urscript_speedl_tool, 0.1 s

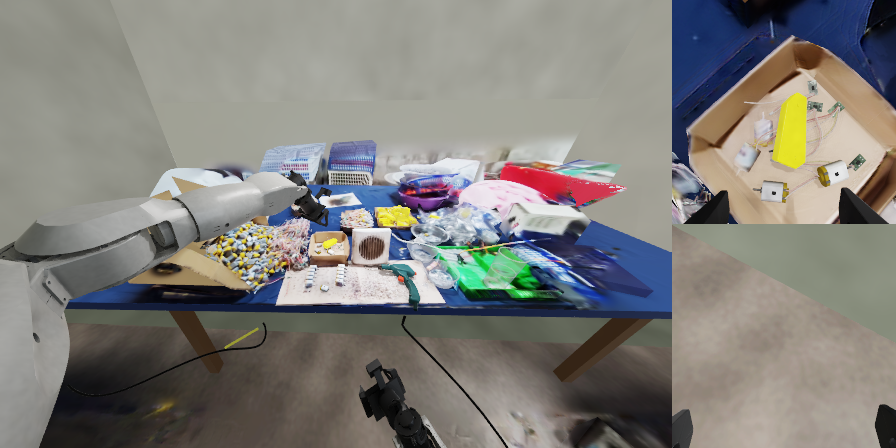R 123 763 295, -24 63 73, 89 -15 42, 89. L -64 366 676, 36 86 37, 73 -1 -69, 53. Base. Camera 520, 0 48 87, 100 0 0

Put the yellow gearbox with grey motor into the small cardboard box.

halt
